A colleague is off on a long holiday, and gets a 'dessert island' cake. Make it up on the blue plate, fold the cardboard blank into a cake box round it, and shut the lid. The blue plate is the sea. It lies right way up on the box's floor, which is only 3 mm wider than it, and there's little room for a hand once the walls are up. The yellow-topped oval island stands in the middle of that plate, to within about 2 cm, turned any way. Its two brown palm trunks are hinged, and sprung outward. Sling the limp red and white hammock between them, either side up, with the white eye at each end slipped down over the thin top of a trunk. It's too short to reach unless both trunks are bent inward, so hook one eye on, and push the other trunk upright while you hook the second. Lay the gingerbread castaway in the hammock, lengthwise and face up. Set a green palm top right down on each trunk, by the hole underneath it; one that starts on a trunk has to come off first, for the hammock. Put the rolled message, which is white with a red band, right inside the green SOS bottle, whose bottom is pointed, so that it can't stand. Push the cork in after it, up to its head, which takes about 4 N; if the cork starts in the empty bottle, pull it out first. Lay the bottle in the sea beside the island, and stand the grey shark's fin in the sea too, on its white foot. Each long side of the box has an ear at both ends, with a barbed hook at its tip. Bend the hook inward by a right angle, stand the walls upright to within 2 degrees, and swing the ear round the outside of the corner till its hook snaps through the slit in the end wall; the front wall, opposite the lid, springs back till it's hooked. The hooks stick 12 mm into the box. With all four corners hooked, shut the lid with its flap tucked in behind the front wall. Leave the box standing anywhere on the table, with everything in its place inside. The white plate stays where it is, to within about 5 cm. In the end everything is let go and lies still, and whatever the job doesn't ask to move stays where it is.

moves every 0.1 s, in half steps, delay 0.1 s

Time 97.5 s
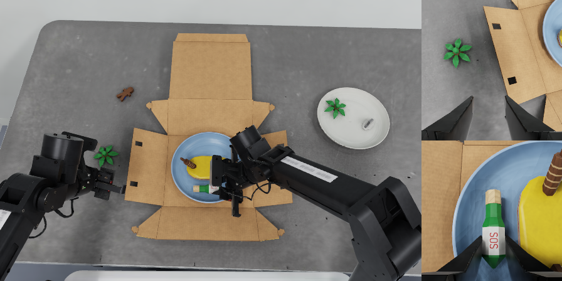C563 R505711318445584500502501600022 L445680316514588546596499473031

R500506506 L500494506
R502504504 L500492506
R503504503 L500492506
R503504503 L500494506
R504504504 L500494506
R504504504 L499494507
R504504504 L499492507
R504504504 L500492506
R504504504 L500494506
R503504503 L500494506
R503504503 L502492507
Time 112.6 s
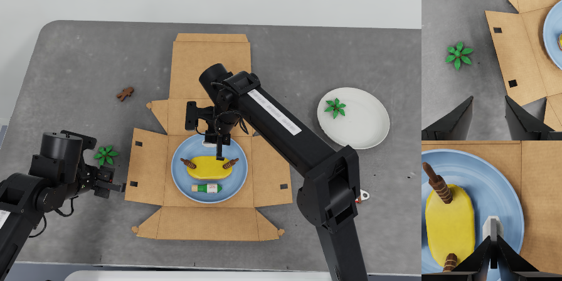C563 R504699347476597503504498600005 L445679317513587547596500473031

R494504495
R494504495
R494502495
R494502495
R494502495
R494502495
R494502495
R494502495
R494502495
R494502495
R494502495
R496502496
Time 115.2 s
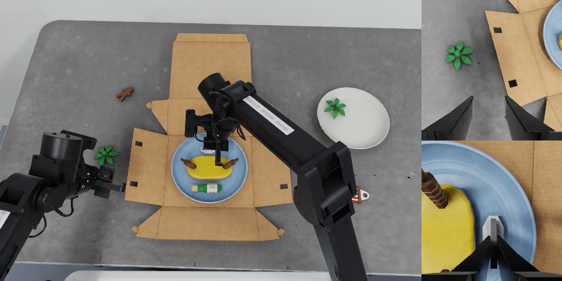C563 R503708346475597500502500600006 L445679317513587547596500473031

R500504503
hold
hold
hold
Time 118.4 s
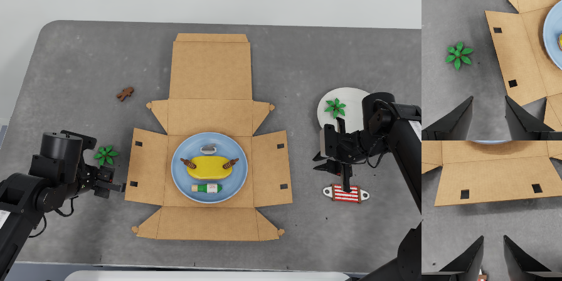C563 R568692326453588505511500599019 L445679317513587547596500473031

R594532456503496514500
R580544462502494513500
R568544467502494510500
R546532477503496508500
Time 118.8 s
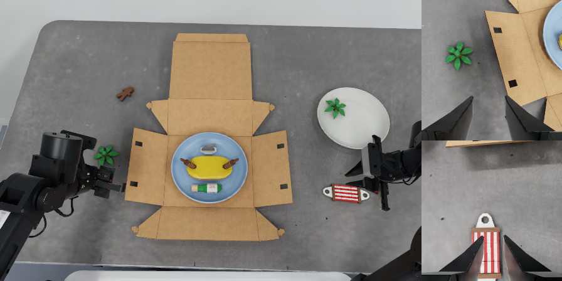C563 R589701318446584506512501599019 L445679317513587547596500473031

R529520483503496506500
R510506492502496504500
R498500496
R496496496
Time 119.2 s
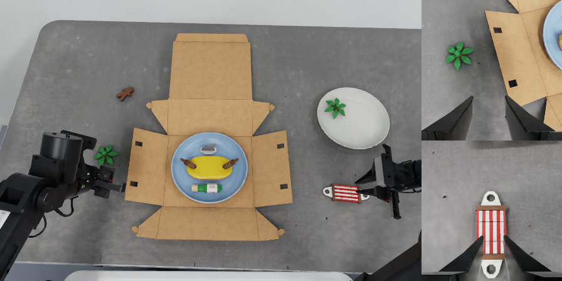C563 R593704316445583506511500599019 L445679317513587547596500473031

R496496496
R496496496
R496496496
R494496495
R494496495
R494496495
R494496495
R496496496
R496496496
R496496496
R496496496
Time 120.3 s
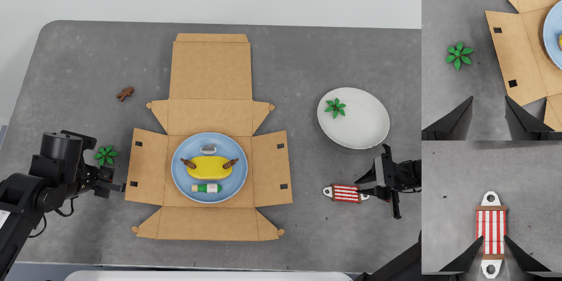C563 R593704316444583506511500599019 L445679317513587547596500473031

R496496496
R497496497
R496496496
R497498497
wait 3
R499498499500500500540
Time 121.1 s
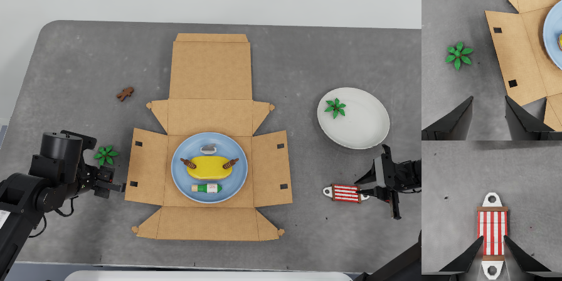C563 R593704316444583506511500599019 L445679317513587547596500473031

R499498499500500500540
R500498500500500500527
R500498500500500500508
hold
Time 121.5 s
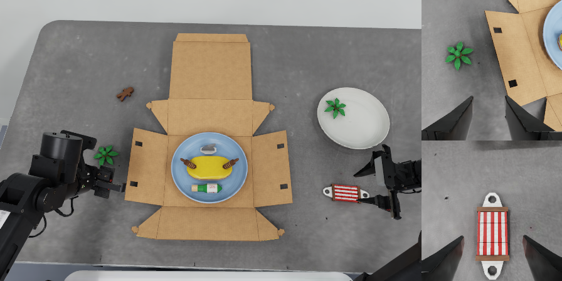C563 R593704316444583506511500599060 L445679317513587547596500473031

hold
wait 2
R485512502
R470526503
R462536506
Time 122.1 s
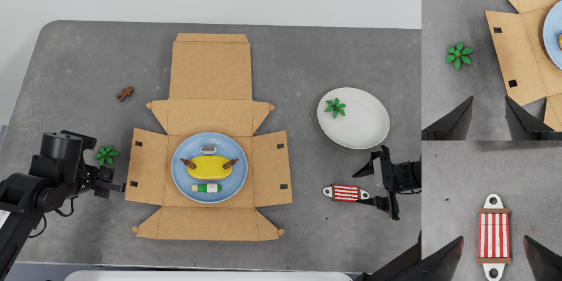C563 R590706315444582505510501599061 L445679317513587547596500473031

R461536510
R472530510
R481524509
R488520508
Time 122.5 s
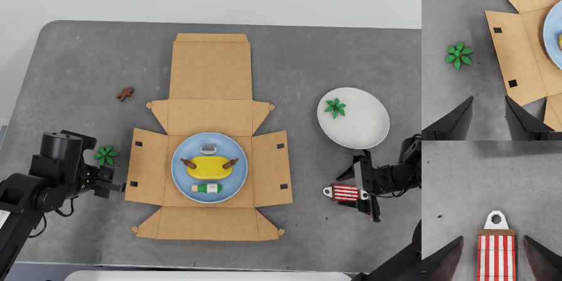C563 R584711316444582505510501600061 L445679317513587547596500473031

R488520508
R493512505
R497506503
R500502503
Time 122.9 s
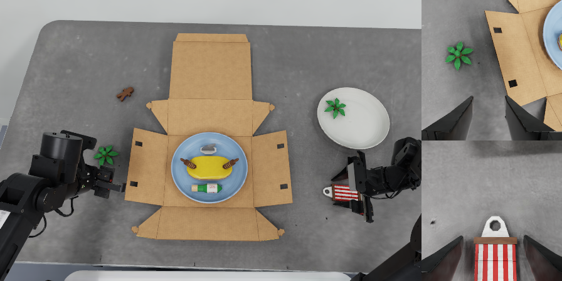C563 R582713316444583506510500599061 L445679317513587547596500473031

R500502503
R500502503
R500502503
R500502503
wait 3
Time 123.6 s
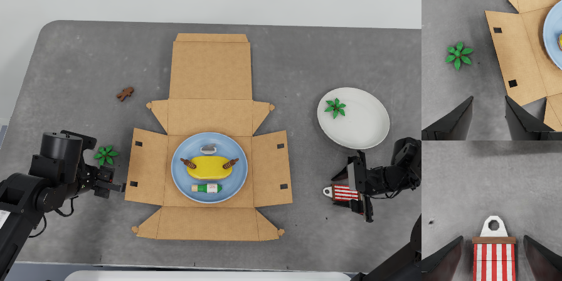C563 R582714317444583506510500599061 L445679317513587547596500473031

R500500500500500500460
R500500500500500500460
R500500500500500500460
R500500500500500500460
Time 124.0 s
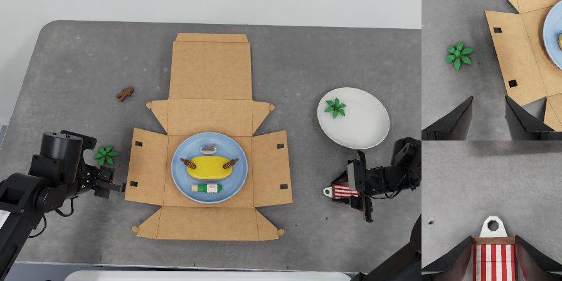C563 R582714317444583506510500599043 L445679317513587547596500473031

R500500500500500500460
R500500500500500500460
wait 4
R503480500
R506458500
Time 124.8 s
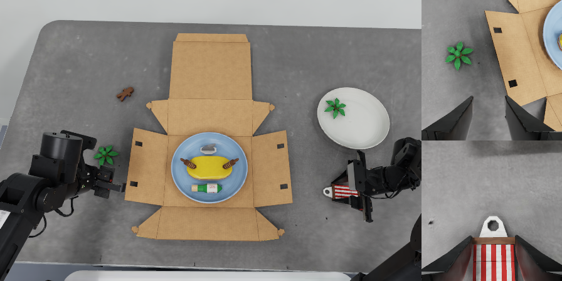C563 R582713317444583506511500599043 L445679317513587547596500473031

R514432497
R518420492
R518412489
R518408486
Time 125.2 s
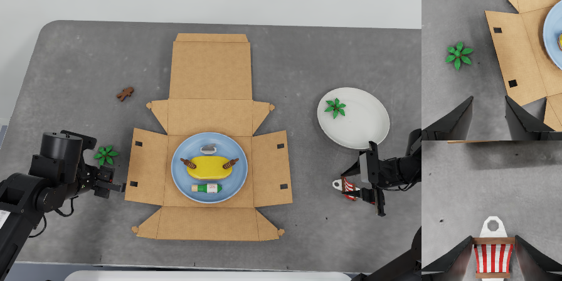C563 R585698318444582508512499599043 L445679317513587547596500473031

R495406490
R470406494496496496490
R446412500496496496490
R435420503494498495490
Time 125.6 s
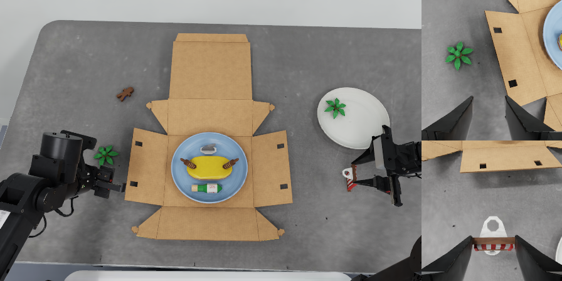C563 R583682318445583507509498600043 L445679317513587547596500473031

R424436506494500492490
R415448509495500490490
R409468514495500490490
R406484520497502489490
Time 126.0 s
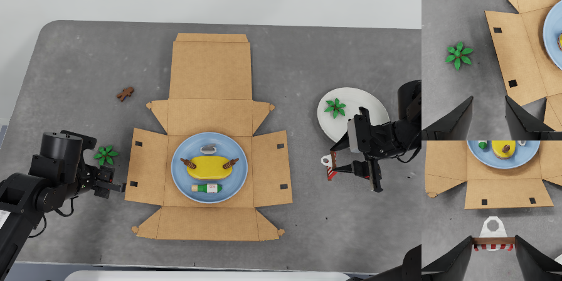C563 R564669321448586503505499600043 L445679317513587547596500473031

R405494524499502489490
R405498527499502489490
R404500528499504489490
R404502528501504487490
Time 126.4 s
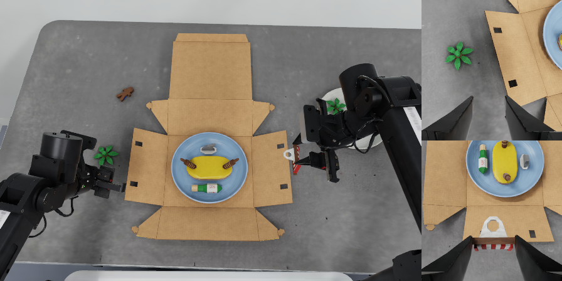C563 R546668323453588501503501600043 L445679317513587547596500473031

R405502530502502489490
R404502531502502489490
R404510531502502489490
R404516528502502489490
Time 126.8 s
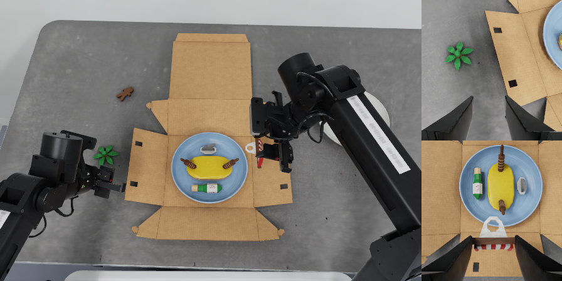C563 R523669328460592499501501600043 L445679317513587547596500473031

R415532528504502490490
R422540526504502493490
R450556522504502496490
R470568516
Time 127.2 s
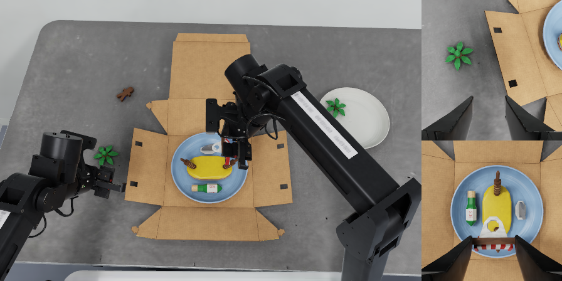C563 R509676331464593498500502600043 L445679317513587547596500473031

R472564515507502498490
R463552517507502501490
R461536516507502501490
R467526513
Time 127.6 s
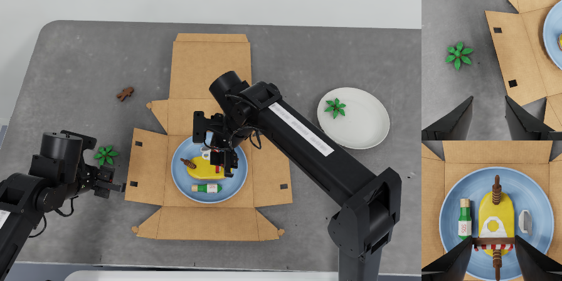C563 R504688331465594498501502600043 L445679317513587547596500473031

R482514514
R494506513
R501500511
R501500511
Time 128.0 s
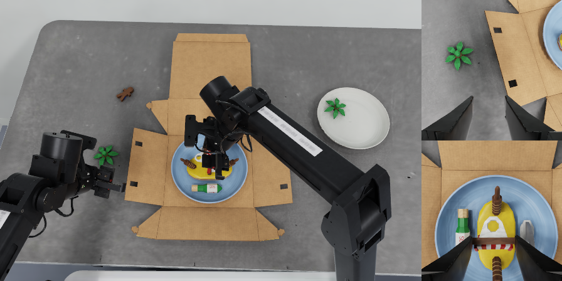C563 R500690331465594499501502600043 L445679317513587547596500473031

R499500510
R499500510
R499500510
R499500510
R499500510
R500500508
R500500506
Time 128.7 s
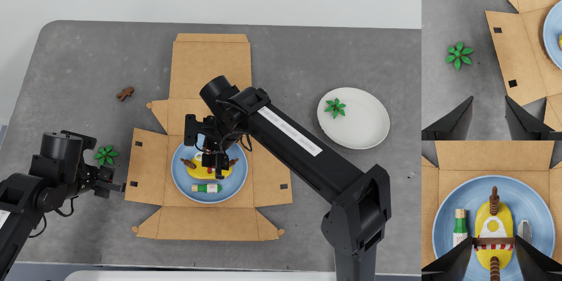C563 R500690332465594500502500600043 L445679317513587547596500473031

hold
hold
R482502502500500497490
R465504503
R455508496498500493490
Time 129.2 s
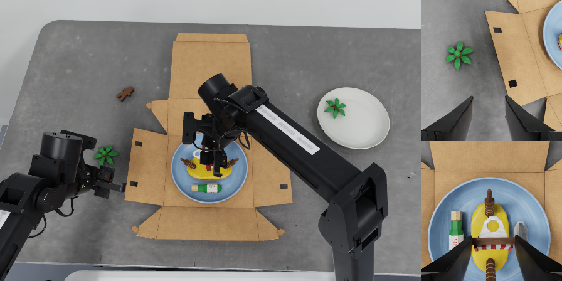C563 R497690334465594502502499600043 L445679317513587547596500473031

R452508494498500493490
R462512495498502493490
R470514497497502494490
R492518500
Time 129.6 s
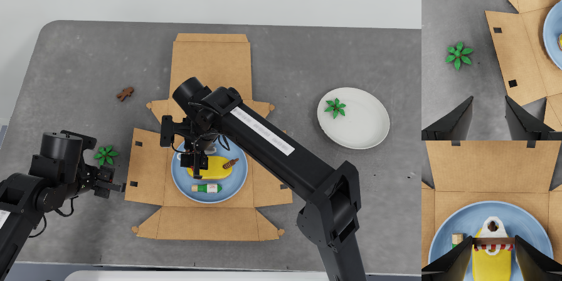C563 R488692333468595501501499600043 L445679317513587547596500473031

R507520498
R511520499
R511514502
R511512502
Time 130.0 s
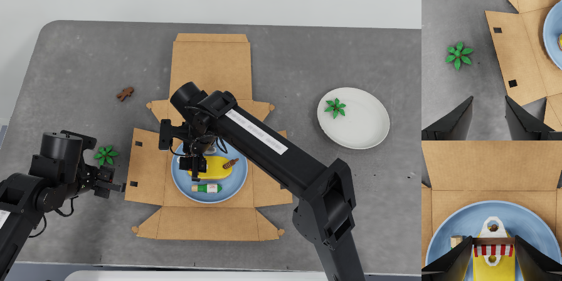C563 R490697332470595500502501600043 L445679317513587547596500473031

R509512502
R506506503
hold
R501496501
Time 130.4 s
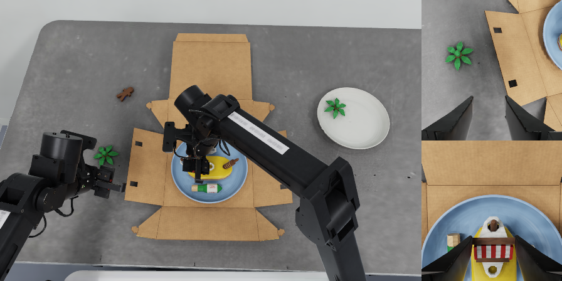C563 R491699333470595500502501600043 L445679317513587547596500473031

R500496500
R500496500
R500496500
R500496500
R500496500
hold
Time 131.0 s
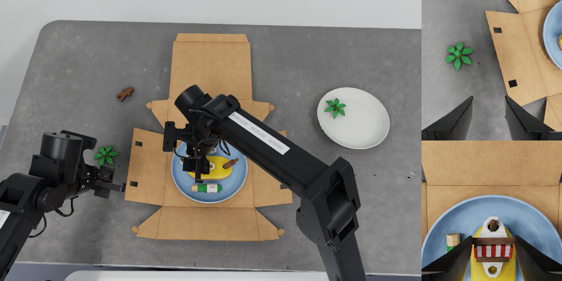C563 R491699333470595500502500600043 L445679317513587547596500473031

R500498500500500500516
R500498500500500500516
R500498500500500500513
hold
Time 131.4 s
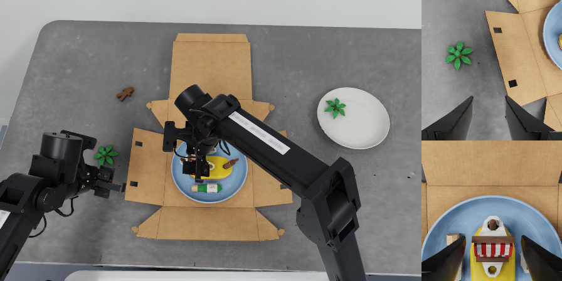C563 R491698333470595500502500600057 L445679317513587547596500473031

hold
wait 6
R506476500 L519508506500514500524
R513452498 L540514512500530503524
R534442498501500511500 L567520521500550503513
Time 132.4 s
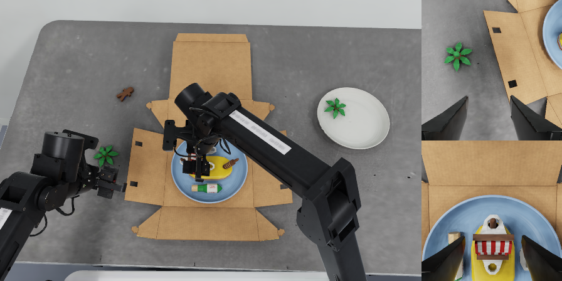C563 R491694333469595501502500600057 L447680318515588546594501466053

R551448498500498524500 L585524526500564503500
R567490501499498548500 L593524528500570503500
R572528504502498566500 L595524530500572503500
R574542508506496576500 L593524528500572503500
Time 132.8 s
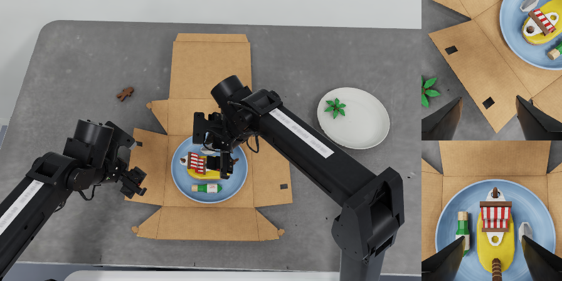C563 R506692331447585499504504600057 L463686323530589534572502431054

R570534510509496579500 L593526526500572500500
R564526507511494577500 L595526524499572501500
R565526506510494575500 L593528523499572501500
R548518503510494558500 L586528516497568503500
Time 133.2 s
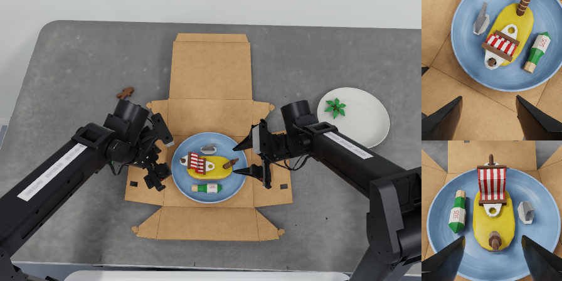C563 R521701332414551501503503600057 L481691330540590517535502406054

R533510500509496541500 L578526512497566503500
R511498497507496522500 L558520507496550502500
R501496496503496508500 L540516501496536502500
L520510493496520499500
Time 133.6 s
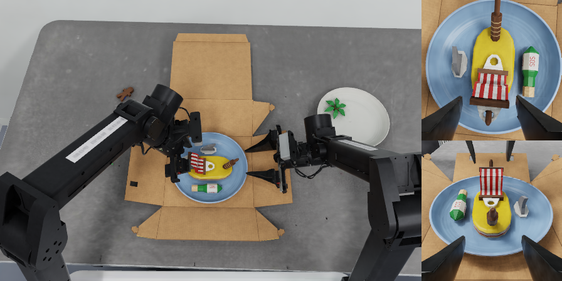C563 R525702333407536501501500600057 L492695333542591504505502400054

L507506493496508499500
R498502496 L502504491
L501504493
L503504494
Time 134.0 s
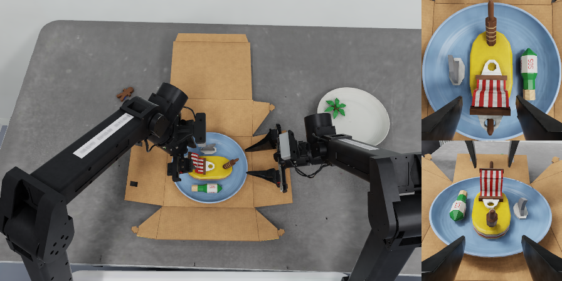C563 R525702333407536501501499600057 L493695333542591502500502400054

L503504494
L503504494
L501504493
L501504493
L501502496
L501502496
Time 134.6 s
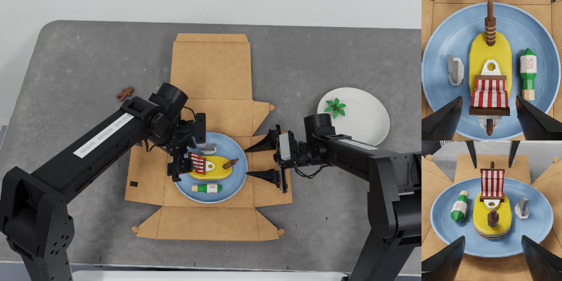C563 R525702332406535500500500600057 L493695332542591501500501400054

L501502496
L501502496
L501502496
L501502496
L501502499
hold
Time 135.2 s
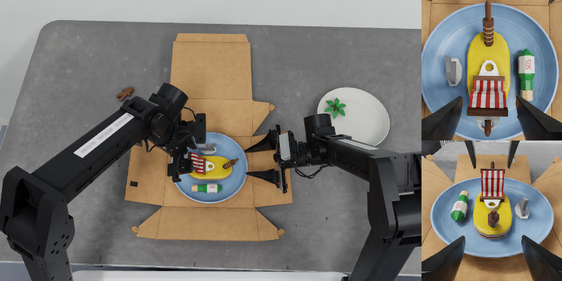C563 R525702332406535500500500600057 L494695332542591500500500400054

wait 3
R500500500500500500460 L508516500500502494500
R500500500500500500460 L517532502501504490500
R500500500500500500460 L523544502502504489500
R500500500500500500476 L523544505504504487500
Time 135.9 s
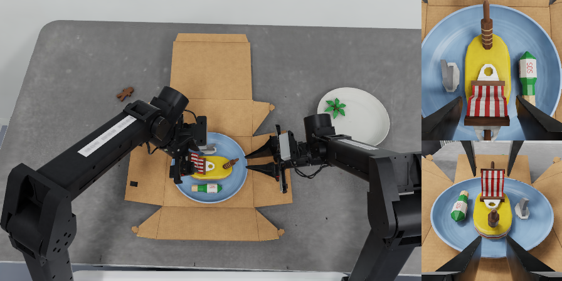C563 R525702332406535500500500600016 L495699332545589499498500400054

R500500500500500500492 L520534505502502491500
L517526502503502494500
L513520501
L511520499
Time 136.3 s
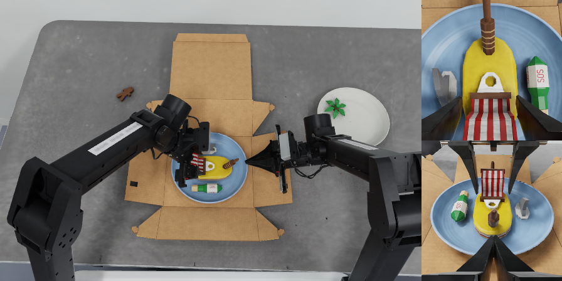C563 R525702332406535500500500600000 L499706333550587500496502400054

L507512498
L503506497
L500504500
hold
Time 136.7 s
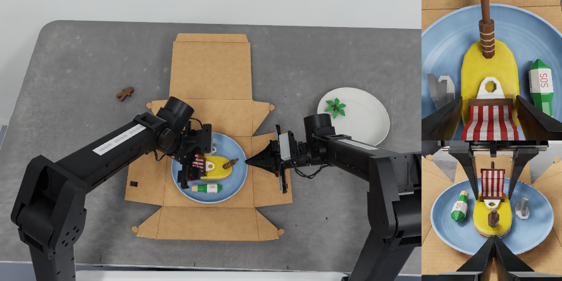C563 R525702332406535500500500600000 L500707333550586500496502400054

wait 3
L499502499497498500460
L499502499497498500460
L499502499499500501460
L499502499499500501460
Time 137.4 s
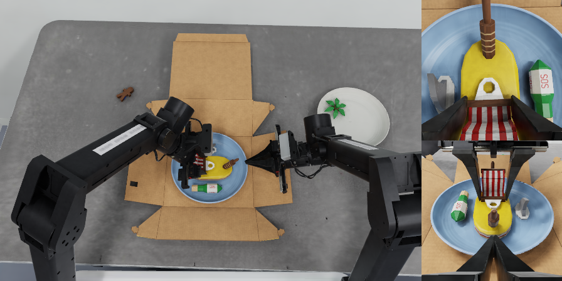C563 R525702332406535500500500600000 L500707333550586500497502400043

L499502499500500500460
hold
hold
hold
